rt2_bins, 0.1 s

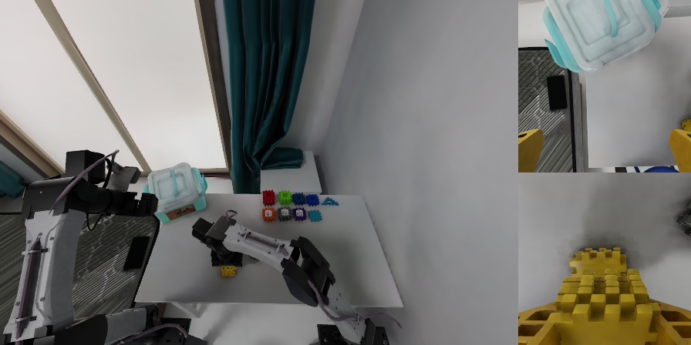R 205 95 65, 1 2 -100, 3 -100 -2, 44. L 274 352 320, 49 0 -87, -2 -100 -2, 94. Camera -56 -26 840, 67 3 -75, 4 -100 -1

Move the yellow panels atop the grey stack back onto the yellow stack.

0 128 128 125 128 128 128 146 128 128 128 128 128 128 0
